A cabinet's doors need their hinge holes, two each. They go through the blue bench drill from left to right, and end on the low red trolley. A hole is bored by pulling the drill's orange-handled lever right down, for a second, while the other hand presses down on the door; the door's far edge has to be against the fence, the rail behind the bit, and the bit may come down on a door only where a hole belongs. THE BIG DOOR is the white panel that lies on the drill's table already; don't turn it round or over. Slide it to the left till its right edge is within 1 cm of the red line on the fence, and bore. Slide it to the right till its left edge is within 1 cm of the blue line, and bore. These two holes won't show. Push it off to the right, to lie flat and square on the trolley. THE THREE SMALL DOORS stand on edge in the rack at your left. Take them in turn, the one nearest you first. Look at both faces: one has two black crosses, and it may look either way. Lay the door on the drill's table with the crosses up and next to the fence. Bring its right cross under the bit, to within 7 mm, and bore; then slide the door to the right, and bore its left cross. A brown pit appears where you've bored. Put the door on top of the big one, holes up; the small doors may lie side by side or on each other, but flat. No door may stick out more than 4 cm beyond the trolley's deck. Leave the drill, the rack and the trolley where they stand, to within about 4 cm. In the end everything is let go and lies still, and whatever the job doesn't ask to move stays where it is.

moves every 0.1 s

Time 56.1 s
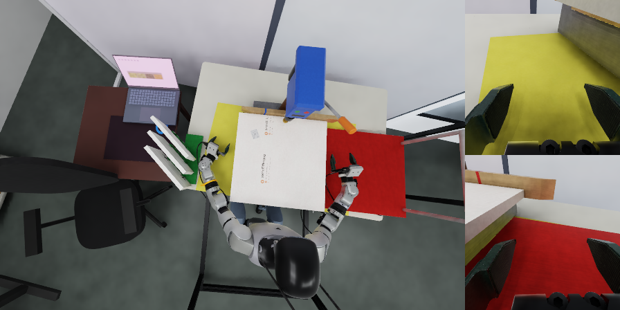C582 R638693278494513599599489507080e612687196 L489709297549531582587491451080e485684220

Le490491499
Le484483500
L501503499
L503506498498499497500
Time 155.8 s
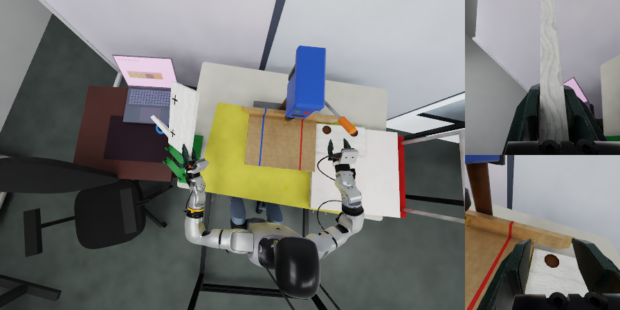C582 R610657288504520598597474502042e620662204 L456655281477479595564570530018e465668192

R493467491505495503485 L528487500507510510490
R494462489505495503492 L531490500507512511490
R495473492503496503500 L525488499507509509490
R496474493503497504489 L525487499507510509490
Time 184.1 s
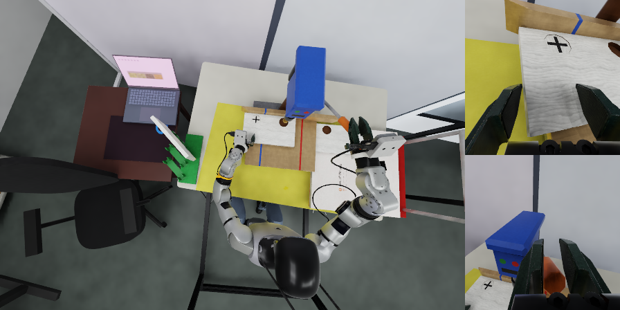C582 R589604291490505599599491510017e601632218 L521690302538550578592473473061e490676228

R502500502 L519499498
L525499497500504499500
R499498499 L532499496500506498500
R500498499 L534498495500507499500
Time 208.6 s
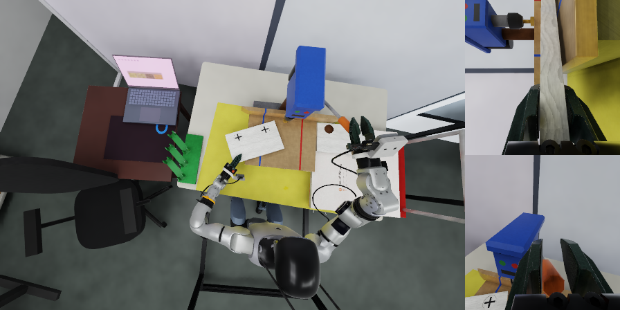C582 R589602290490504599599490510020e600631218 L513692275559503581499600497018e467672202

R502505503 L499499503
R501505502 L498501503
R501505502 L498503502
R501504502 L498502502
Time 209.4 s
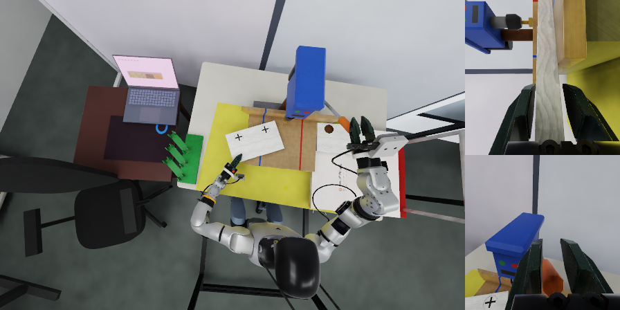C582 R589602291490504599599490510020e600631218 L513694275559503580499600498029e468673202

R501504502 L498497502501499499490
R502505503 L498497502501499499494
R502505503 L498499502
R501505502 L498499502
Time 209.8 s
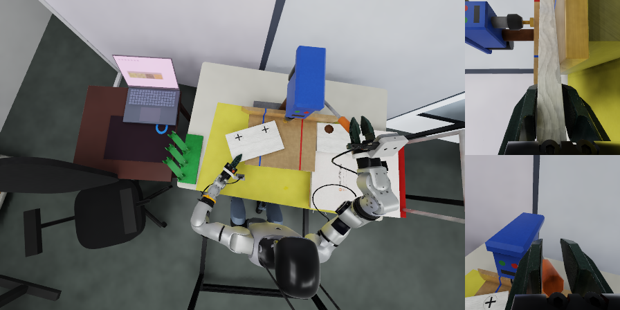C582 R589602291490504599599490510020e600631218 L513693275559502580499600498022e468674202

R501504502 L498499502
R501504502 L498499502500499499538
R501505502 L498499502500499499538
R501505502 L498498502501499499525
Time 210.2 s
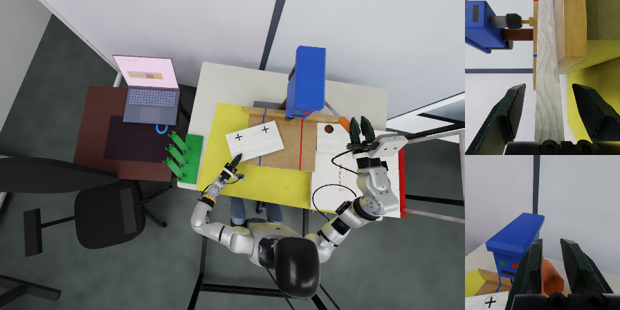C582 R589602291490504599599490510020e600631218 L513694275559502581499600498056e468674202

R501505502 L498498502501499500507
R502505502 L498497501
R502505502 L499497501
R501505503 L499497501
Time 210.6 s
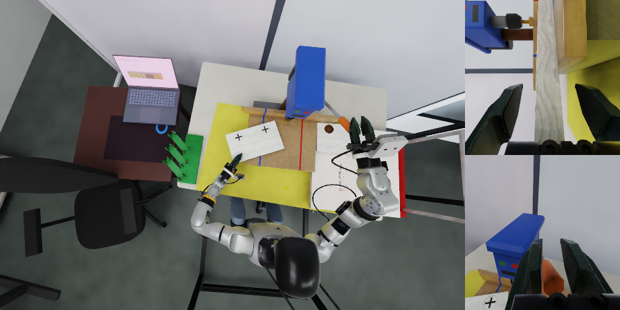C582 R588602290490504599599490510020e600631218 L513694275559502581499600498059e468674202

R501505503 L499497501
R502505503 L499498501
R502505502 L499498501
R501504502 L499498501
R501504502 L499498501
R502505502 L499497501
R501504502 L499498501
R501505502 L499498501
R502505502 L499498501
R502505502 L499498501
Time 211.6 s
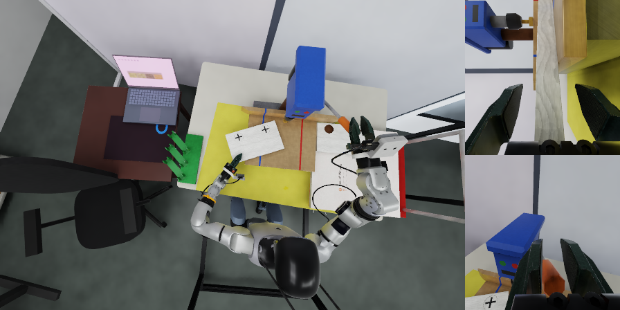C582 R588602290490504599599490510020e600631218 L513694275559502581499600498059e468674202

R502505502 L499498501
R502505502 L499498501
R502505502 L499498501
R502505502
R502505502
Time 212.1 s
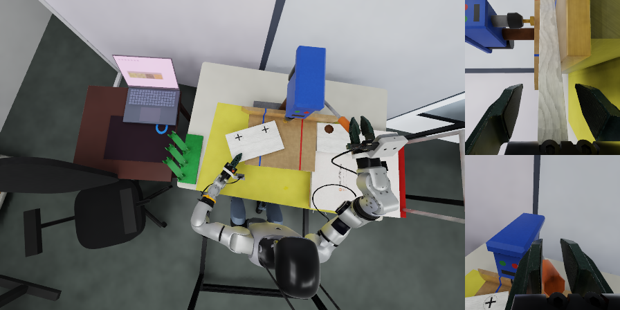C582 R588602290490504599599490510020e600631218 L513693276559501581499600499059e468673202

R502505502
R502505502 L497499495499500500500
R502505502 L494498490497499500500
R502505502 L489493479494498501500
R502505502 L485488473493497501500
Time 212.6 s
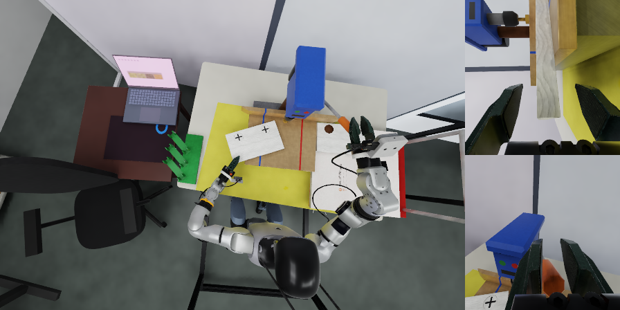C582 R589603291490504599599490510020e600631218 L509694270557509582496600492059e466668199

R502504502 L488487476494498500500
R501503501 L494487484497499498500
R501502501 L498490494487497479500
L500495498474494461500
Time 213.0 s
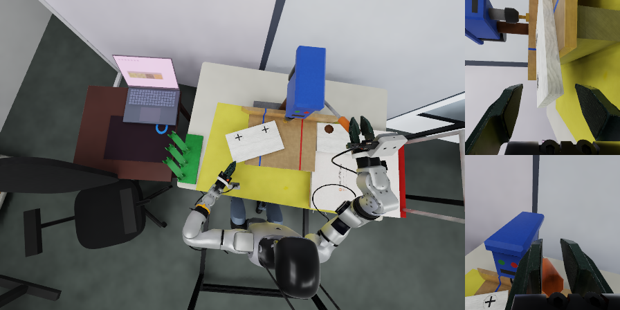C582 R589603291491505599599490510020e600631218 L506691265556513582500599485059e464657196

L500496500465492448500
L499497501462492446500
L498497501462492445500
L498499501462492445500
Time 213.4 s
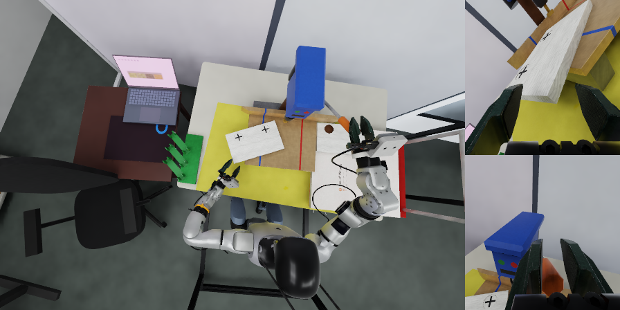C582 R589603291491505599599490510020e600631218 L507690265557513581563558447059e464660195

L502500504474493465500
L506502507484495485500
L516503511489498500500
L519506515488497505500
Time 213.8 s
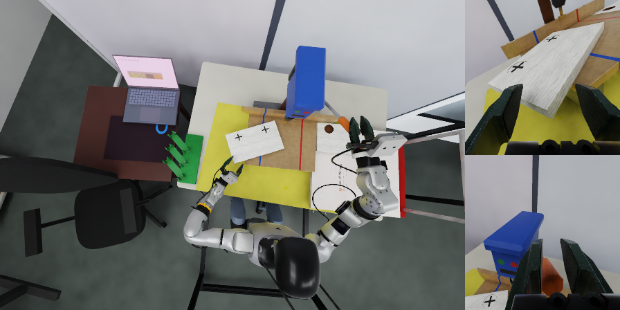C582 R589603291491505599599490510020e600632218 L510688269555516582575533443059e464661197

L515508516488497507500
L508511515488496506500
L502511517490497505500
L500509519491497504500
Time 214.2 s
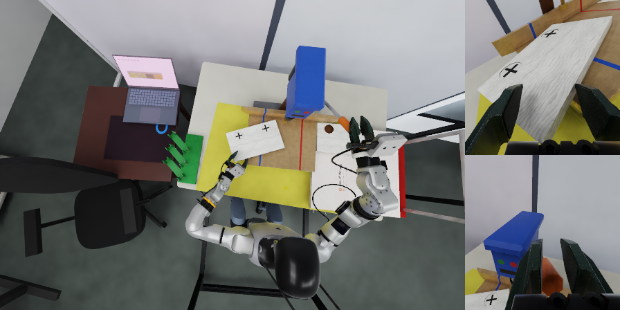C582 R589603291491505599599490510020e600632218 L515688275552527581575531441059e466663203

L499508523492497505500
L500507527492497505500
L502507528492497505500
L502507528492497505500
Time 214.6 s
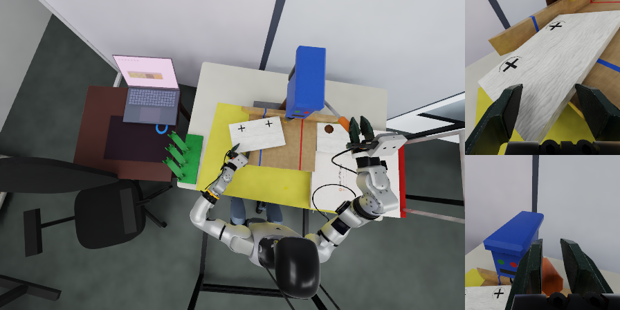C582 R589603291491505599599490510020e600632218 L517689285550536579575529440059e470667211

L501506528493498505500
L500506528494498505500
L500505524495498505500
L499505520495498505500
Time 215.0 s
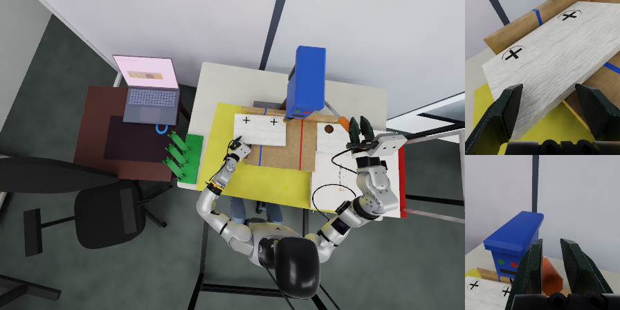C582 R589603291491505599599490510020e600632218 L519690293548543577574528439059e475668219

L499504516496499504500
L499503513497499503500
L499502509499498502500
L497501508501496502500
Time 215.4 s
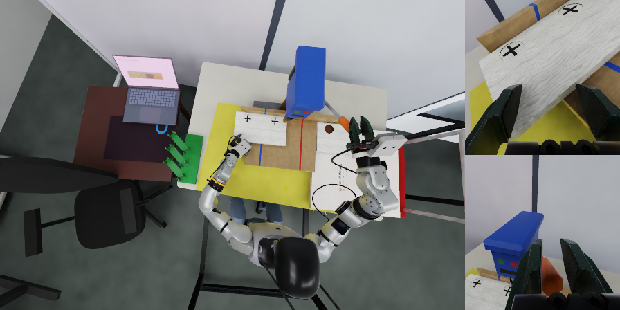C582 R589603291491505599599490510020e600632218 L519690295549548573572525435061e477667222

L495499501501494500500
L493498494500493499500
L493496490499492496500
L492494489497493494500
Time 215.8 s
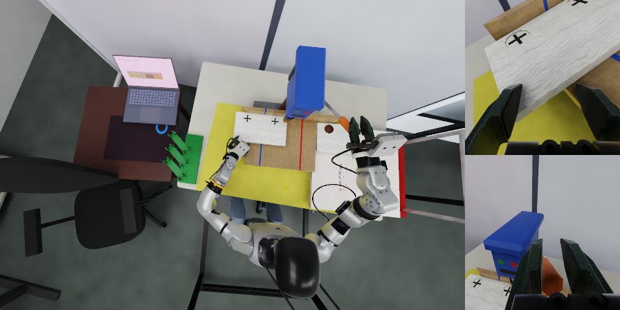C582 R589603291491505599599490510020e600632218 L516691293543549576577523441061e475668220

L494488499496492489500
L490487508495488486500
L486488514494486484500
L485488516493485484500
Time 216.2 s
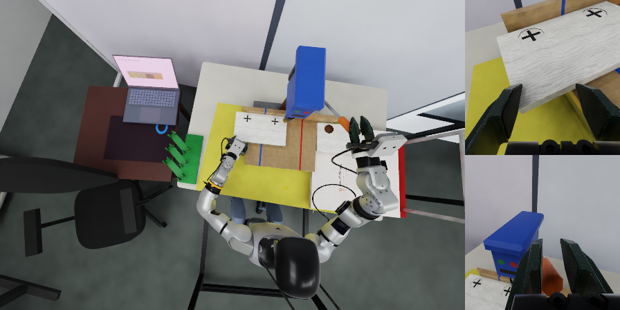C582 R589603291491505599599490510020e600632218 L512689295540548578587506451061e475668219

L485488516493485484500
L486489515494486485500
L490491511496490489500
L492491509497492491500
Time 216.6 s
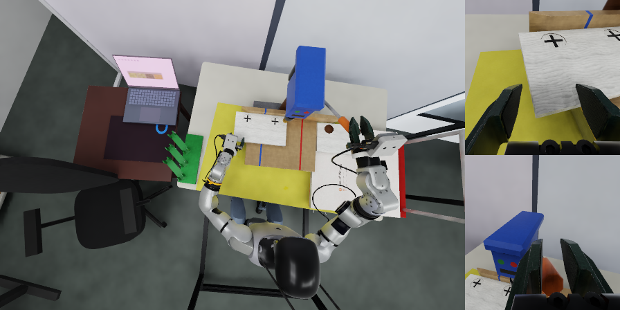C582 R589603291491505599599490510020e600632218 L508687299535548580593489465061e477668222

L493492508497493492500
L494492508497493492500
L495492507498494493500
L496493506499496495500
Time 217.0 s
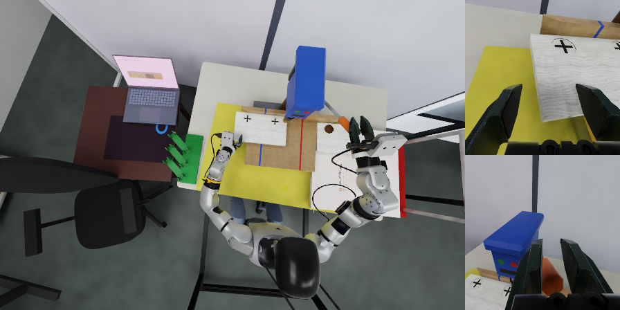C582 R589603291491505599599490510020e600632218 L505686301533549581594481473061e478668223

L497493506499496494500
L496492506498495494500
L498492505499496495500
L500494503500498497500
